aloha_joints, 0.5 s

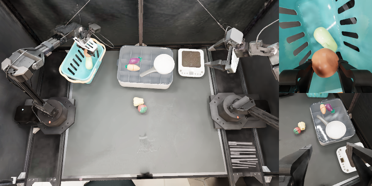R joints -61 -50 29 32 71 -42, 138 -270 371, 27 74 -62, 95 -32 3, 71. L joints 63 7 17 1 64 10, 338 297 106, 3 -1 -100, 61 79 1, 46. Camera -271 22 1069, 35 -1 -94, -3 -100 0
[1.093, 0.115, 0.291, 0.019, 1.122, 0.180, 0.64, -1.060, -0.877, 0.497, 0.556, 1.245, -0.730, 1.00]

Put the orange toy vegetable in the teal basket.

[1.098, 0.182, 0.338, 0.011, 1.021, 0.181, 0.57, -1.060, -0.877, 0.497, 0.556, 1.245, -0.730, 1.00]
